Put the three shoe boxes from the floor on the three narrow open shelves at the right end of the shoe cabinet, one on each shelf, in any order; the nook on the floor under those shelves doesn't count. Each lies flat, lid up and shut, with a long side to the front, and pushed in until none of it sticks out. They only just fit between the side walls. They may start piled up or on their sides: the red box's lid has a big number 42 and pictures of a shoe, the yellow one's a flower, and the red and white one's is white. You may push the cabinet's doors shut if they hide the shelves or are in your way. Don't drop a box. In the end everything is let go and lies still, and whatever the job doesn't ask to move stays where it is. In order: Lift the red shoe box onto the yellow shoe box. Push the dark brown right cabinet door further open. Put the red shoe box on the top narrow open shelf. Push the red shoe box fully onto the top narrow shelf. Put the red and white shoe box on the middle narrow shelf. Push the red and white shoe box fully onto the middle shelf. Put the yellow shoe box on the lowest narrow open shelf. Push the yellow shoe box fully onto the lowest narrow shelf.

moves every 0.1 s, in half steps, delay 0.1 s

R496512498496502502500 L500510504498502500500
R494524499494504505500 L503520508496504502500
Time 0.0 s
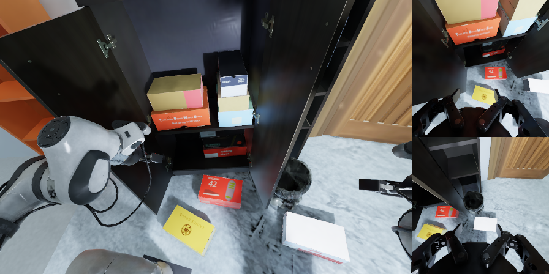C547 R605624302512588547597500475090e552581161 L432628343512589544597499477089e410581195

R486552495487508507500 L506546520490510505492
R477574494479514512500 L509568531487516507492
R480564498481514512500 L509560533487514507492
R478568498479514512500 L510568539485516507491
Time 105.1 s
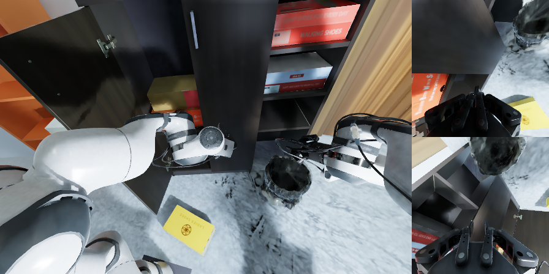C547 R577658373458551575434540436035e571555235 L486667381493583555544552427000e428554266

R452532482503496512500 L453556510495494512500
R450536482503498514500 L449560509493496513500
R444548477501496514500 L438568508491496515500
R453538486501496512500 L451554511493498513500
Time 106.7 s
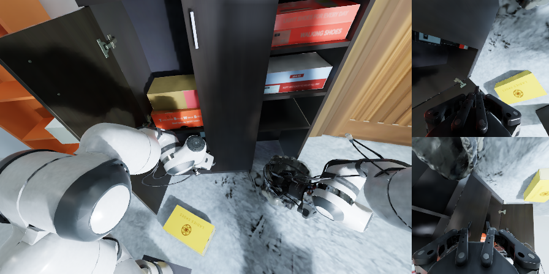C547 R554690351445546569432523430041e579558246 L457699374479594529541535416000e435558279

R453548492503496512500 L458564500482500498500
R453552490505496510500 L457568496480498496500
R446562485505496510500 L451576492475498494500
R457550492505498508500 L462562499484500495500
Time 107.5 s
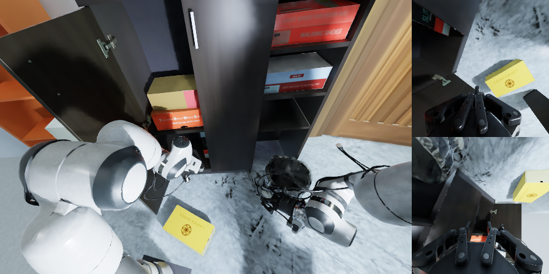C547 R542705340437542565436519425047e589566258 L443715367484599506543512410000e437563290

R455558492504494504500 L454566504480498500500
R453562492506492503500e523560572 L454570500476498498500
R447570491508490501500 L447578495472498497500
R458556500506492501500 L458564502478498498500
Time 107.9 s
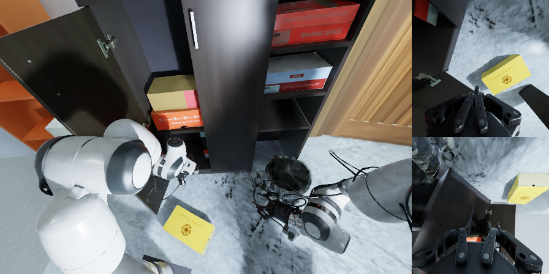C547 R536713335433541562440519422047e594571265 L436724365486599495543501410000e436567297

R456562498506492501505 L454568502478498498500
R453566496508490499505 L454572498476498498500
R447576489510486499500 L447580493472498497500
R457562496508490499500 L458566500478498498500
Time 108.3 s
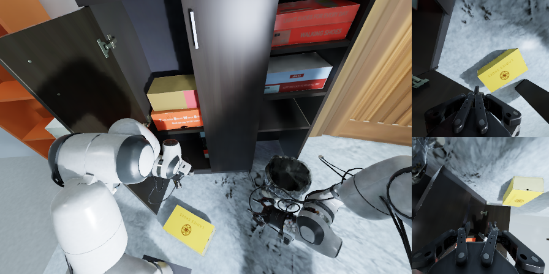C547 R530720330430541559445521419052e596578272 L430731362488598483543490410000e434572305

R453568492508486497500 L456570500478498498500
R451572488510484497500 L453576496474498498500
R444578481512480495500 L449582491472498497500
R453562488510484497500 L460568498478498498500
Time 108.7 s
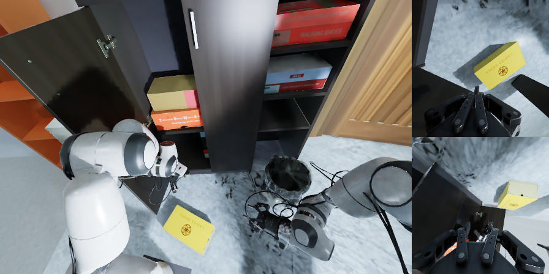C547 R524729326427541555451524417052e597586279 L423739359490595471543478412000e431578313

R451568486510484495500 L460576498480498498500
R448572483512480495500 L461580495480498498500
R444578477513478493500 L457588492478498496500
R454564484510482495500 L466572497484498497500
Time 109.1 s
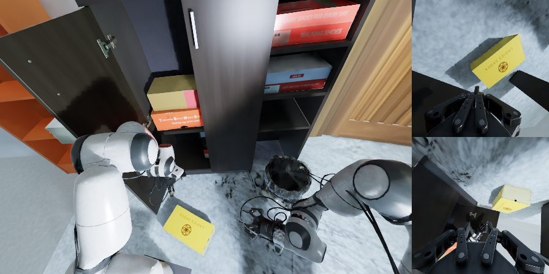C547 R518737322424541550459529414052e596594285 L417748357492592462542468415000e428586320

R450570480510482495507 L468578497486498499500
R448574479511480493507 L472580497488498499500
R443582473513476491505 L467586493488498499500
R454568480511482493500 L468572497490498499500
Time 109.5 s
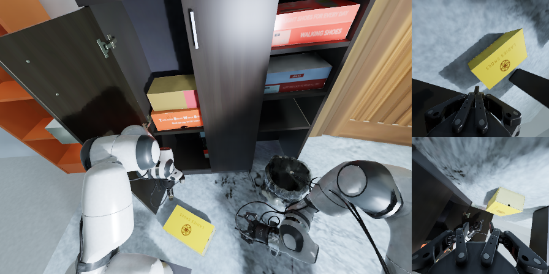C547 R511745317421542545469535412059e593602291 L415757354493589456541462417000e426594325

R500500500500500500500 L500500500500500500500
R500500500500500500500 L500500500
R509492505 L504494500
R504494502 L500494498
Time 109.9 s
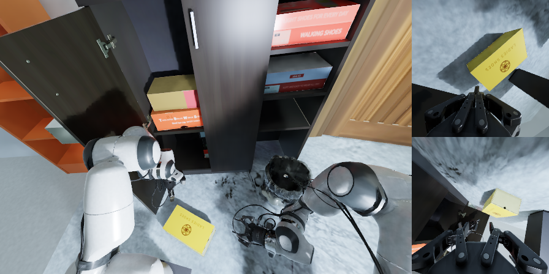C547 R509748316420542543472537411058e591606293 L416758354494589455540461417000e425595326

R500494500 L496496496
R500494500 L495498494
R500494500 L495500492
R500494500 L495500492
R500496500 L495498494
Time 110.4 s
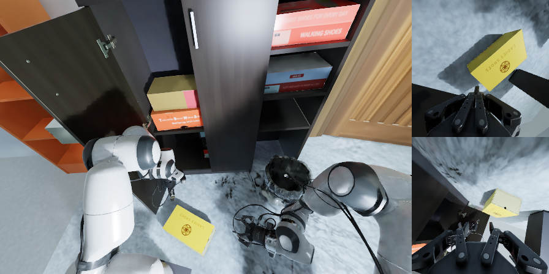C547 R509748316420542543472537411058e591605293 L416758355494589456540461417000e426595326

L496498496
L494498501
L494500501
L496500502
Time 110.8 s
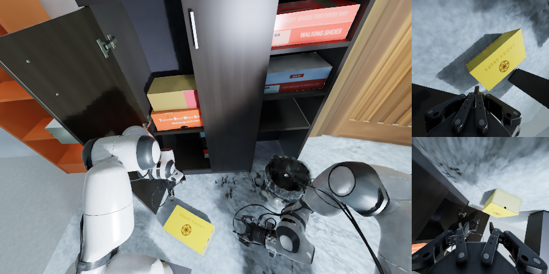C547 R509747316420542543472537411058e591605292 L416757354494589455540461417000e426595325

hold
hold
hold
hold
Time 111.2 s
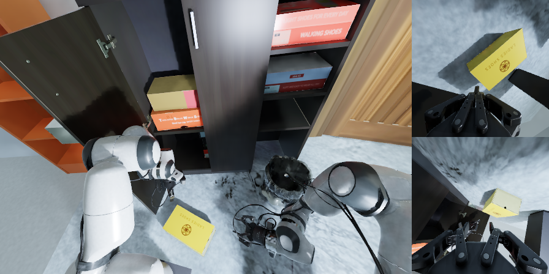C547 R509747316420542543472537411058e591605292 L415757354493589456541462417000e426594325

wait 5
R496508498502498500500 L506504503499506506500
R492516497504496498500 L513506507499510512500
R483532491506492495500 L517512514500518522500
R477546488510488495500 L516520521501526532500
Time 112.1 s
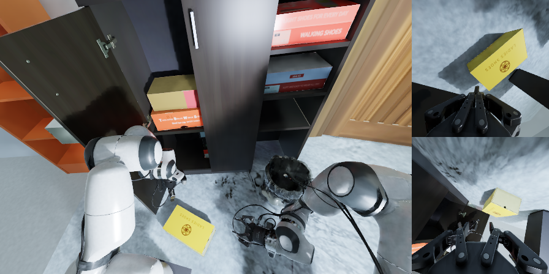C547 R508748315420542542473537411058e590606293 L417757355490589456541464416000e430595325

R464568483515482493500 L494534521501530536500
R456588480519476490500 L472548523503532534500
R454596478517476490500 L456554522503528530500
R450604476517476492504 L437568516502524524500
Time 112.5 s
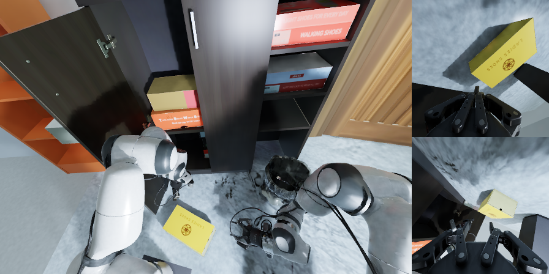C547 R504753312418543538481542411058e586609295 L419759355472587460535470411000e440597325

R449608474519476490500 L428578509502520520500
R453604474519476490500 L428580505501518516500
R455606472517476490500 L435584496501514512500
R455608472517476488500 L445584491501512510500
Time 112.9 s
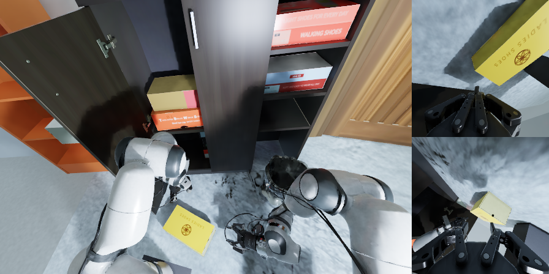C547 R496765308416544532493549413062e578622299 L410768354462585464530474408000e444606328

R457604472515478489500 L455578490501512508500
R457604470511482489500 L461578488499510508500
R457600472505488489500 L465572487499508506500
R464594475503494490500 L469568489499508506500
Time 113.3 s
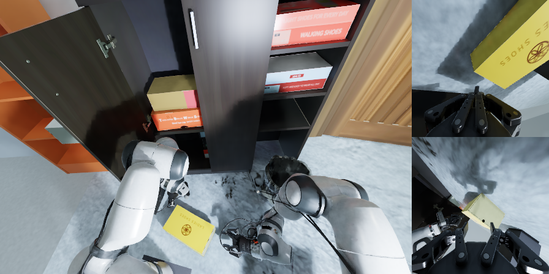C547 R490775304415546527502553415062e572630301 L405776351460585465529475408000e445613330

R472582482501498490500 L473558492501508506500
R475570488503500492500 L480542500500506504500
R475560492503500492500 L484530505500506504500
R475552494503502494500 L489520509498506504500
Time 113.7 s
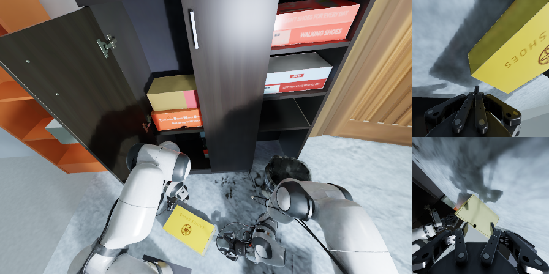C547 R485783301415548524505552415062e567637301 L403782349459584465529475407000e445618332

R478548496503502494500 L491516509498506504500
R480544496503502494500e480538496 L491516507498506504500
R484542495503500494500e477534494 L488516503498506504500
R483542493503500494500 L490516501
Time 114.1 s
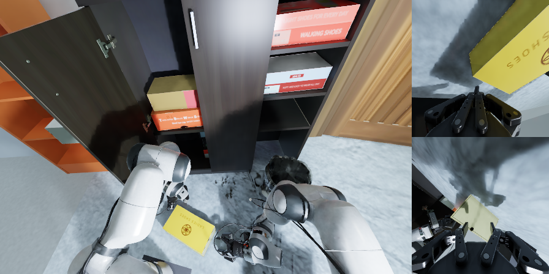C547 R482786301416548525504552415062e565641300 L402783350459584466528476407000e445619332

R485540493503500494500 L492514501
R489540495501502494500 L496508500
R498536496
R502534498
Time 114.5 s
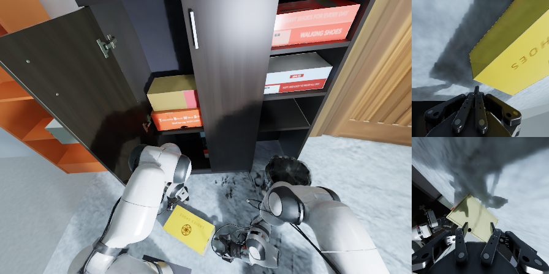C547 R479788300416548524505552415062e562642300 L401785350457584466526476407000e445621332

R504532498 L500494500
R504530498 L500494498
R504530498 L500494498
R502526498 L502496498
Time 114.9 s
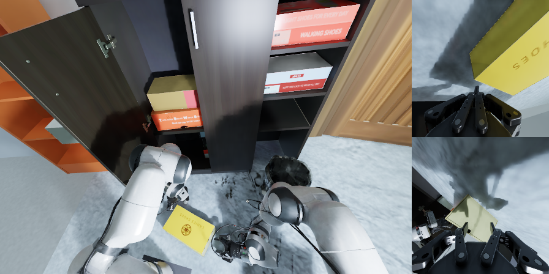C547 R480789300417549525505552415062e561643300 L401785350456583466526476407000e445622332

R500518498 L502496498
R498510500 L502496498
L502496498
R498496502 L502496498
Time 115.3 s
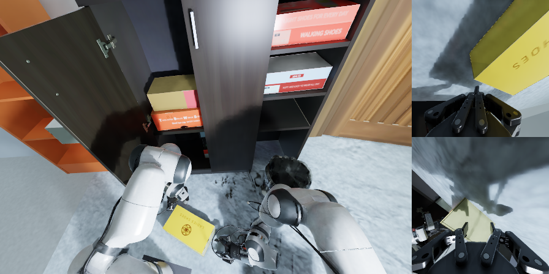C547 R480793299417550525506553415062e561646299 L401785350456583466526476407000e445622332

R500492502 L502496498
R502492502 L504496500
R504494502 L504496498
R504494502 L504496498
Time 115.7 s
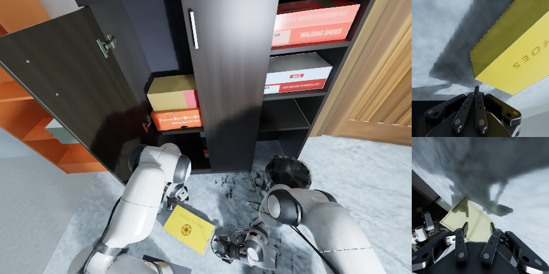C547 R479792300417550525506553415062e561646299 L401785350457583466527476407000e445622332

R504494500 L504498496
R502494498 L504498496
R502494496 L504498496
R500494496 L502498496
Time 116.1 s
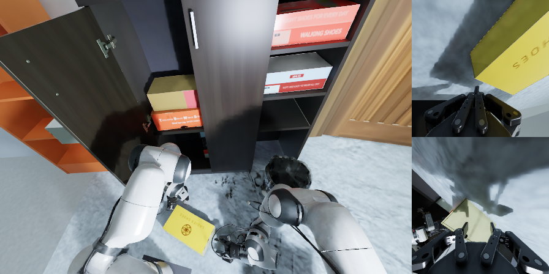C547 R480792300418550526505553415062e562646300 L401785350457583466527476407000e445621332

R500494496
R502494496
R502496498
R502496500
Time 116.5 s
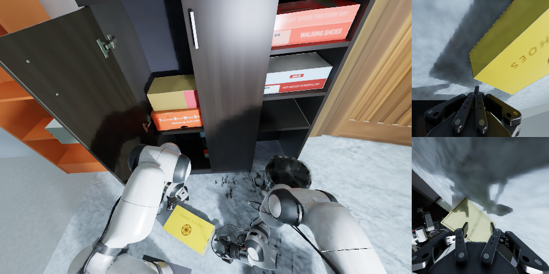C547 R480792300418550526506553415062e562646300 L401784350457583466527476407000e445621332

R502496502
R502496502
hold
hold
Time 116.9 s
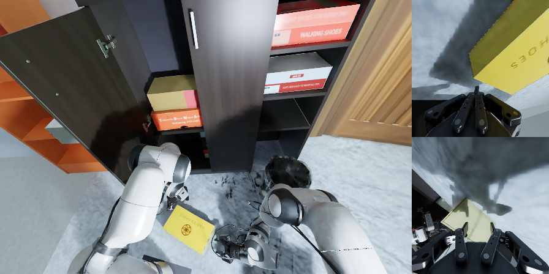C547 R480792300418550526506553415062e562645300 L401784350457584466527476407000e445621332

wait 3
R492502503 L510502499
R483502508 L518504496500502498500
R469502513 L529504491
R458504520500502502500 L537502489500504498500
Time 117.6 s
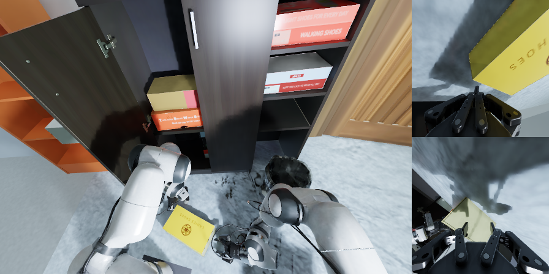C547 R479791300417550526506553415062e562645300 L403785349457584466526475407000e445621332

R450502525 L543502484
R448504529502504502500e453506492 L545502482500504498500
R447500531504504504500e451506490 L546504476500502498500
R445494533507502505500 L548506472498500496500
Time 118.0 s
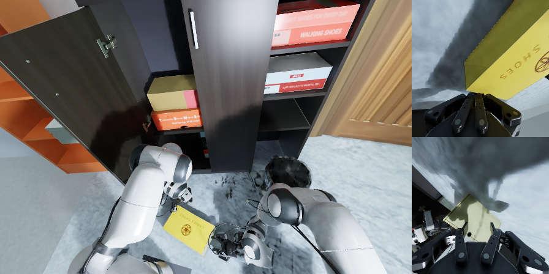C547 R475790303417549527504554416062e561645300 L408786347459584465524473407000e446620332

R459490540505504508500 L554506473500494496500
R470488549505504510500 L566506474499490494500
R489488559505506510500 L580506477499484492500
R504488568505508510500 L595506479499480492500
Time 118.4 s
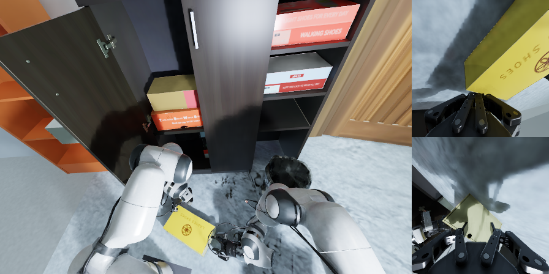C547 R476790304418549528504554416062e559644299 L410785348459585466524474407000e446620332

R521488578503510510500e496492500 L609508482497474490500
R532484583503512512500e504490502 L619508485497470488500
R500500500500500500500 L500500500500500500500
R500500500 L500500500500500500500
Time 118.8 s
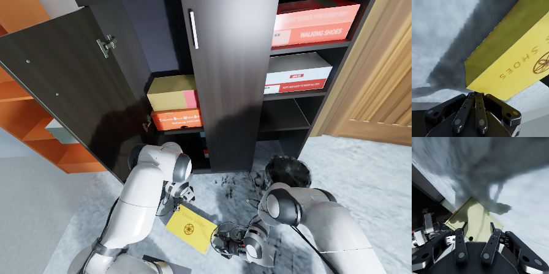C547 R481791307419550531502555417062e560644300 L414785348462585465527474407000e446619332

R476496484 L475502492
R477496486 L477504494
R481498494 L484504497
R488498499e508506501 L488506503
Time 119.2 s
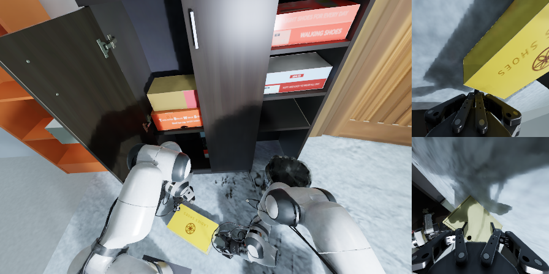C547 R480791306419550529504555417062e559643299 L412784347461585464528474408000e445618332

R488498499e510506501 L492506503
R490498501 L492506505
R492500501 L492506505
R494502501 L494506503
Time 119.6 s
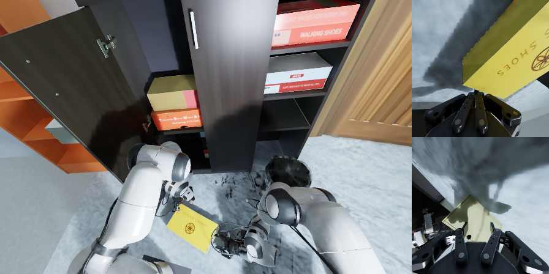C547 R480790305419550529504555416062e559643300 L412784347461585464528474408000e445618332

R496502502 L496506502
R498504502 L498506500
R500504502 L500504500
R500504502 L500504500
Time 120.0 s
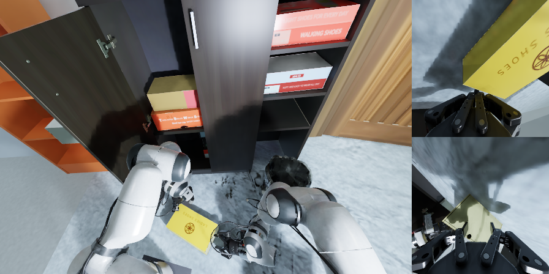C547 R479790305419550529503554416062e560643300 L411784348462585465527474407000e445618332

R500506500 L500504500
R500506500 L500504500
R500506498
R498506498
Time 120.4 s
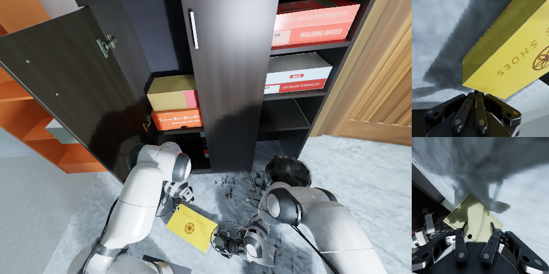C547 R479790306419550529503555416062e560643300 L411785348461585465526474407000e445619332

R498506498
R498504500
hold
hold
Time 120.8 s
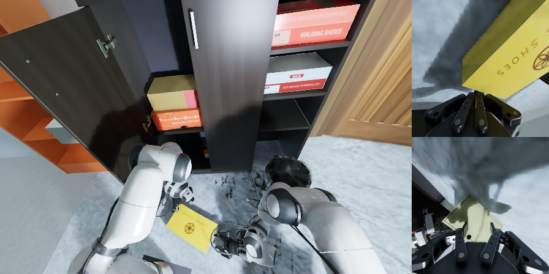C547 R479791306419550529503555416062e560644300 L411785347461585465526474407000e446619332

hold
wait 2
R492494505498502502500 L512504497500502502500
R483490510496502504500 L521504490500508504500
R473484516499502508500 L534506481498506502500
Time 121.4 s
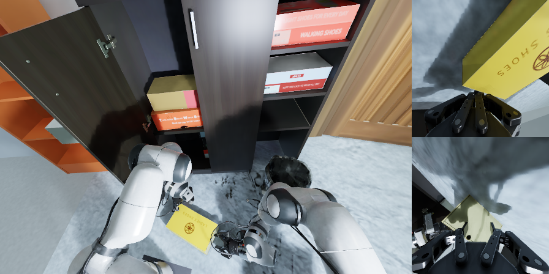C547 R479791306418550529503555416062e560644300 L412785348460585466526474407000e446619332

R466480525499502510500 L546508474
R473478533499502510500 L558510473498498498500
R482478542499504510500e488490499 L570510472497492494500
R497478551501506510500e492488501 L582510472497486492500
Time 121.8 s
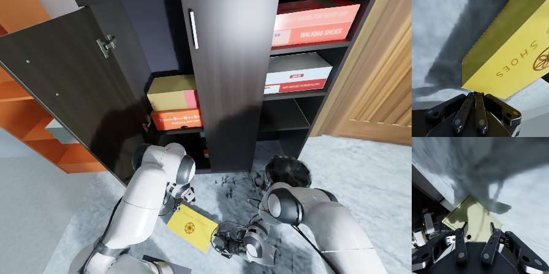C547 R479791306418550529503554416062e561644300 L412785348458585467524475406000e449619331

R509478557501508510500 L592510474497482490500
R524478566501510510500 L608508476497476488500
R537478573501512508500 L620508477497474486500
R545476576501512508500 L628506476497470484500
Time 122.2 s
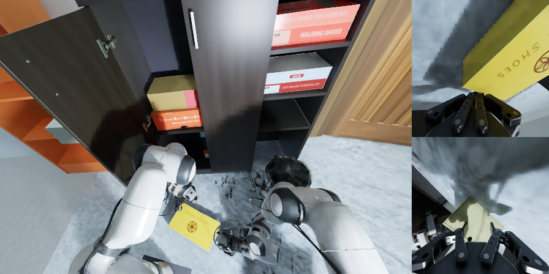C547 R485792310419549531501554416062e564644300 L417785349460585466529477407000e450619331

R545474576501510508500 L630504476499470484500
R541472575499510510500 L631502478498468482500
R537470573499510510500 L631500478496468482500
R532470569499508510500 L631496480496468482500
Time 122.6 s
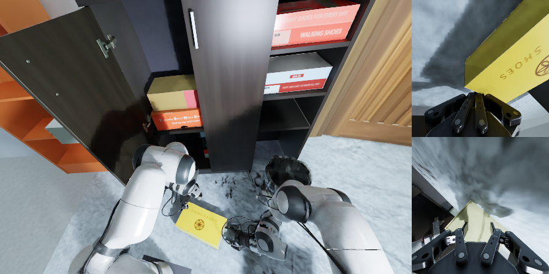C547 R497793317421550536496554416062e570644300 L427786350468587464539477411000e449619331

R530468568501508510500 L631494482496470482500
R500500500500500500500 L500500500500500500500
R500500500 L500500500500500500500
R492502483 L512502497
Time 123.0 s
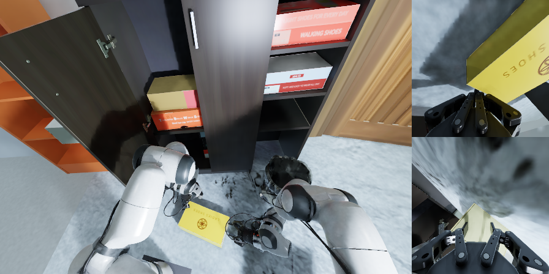C547 R501793322422549538494555416062e573644300 L427786351469588463542478412000e449619331

R493502485 L512500497
R495500488 L510500497
R497498492 L510500497
R497498494 L510500497
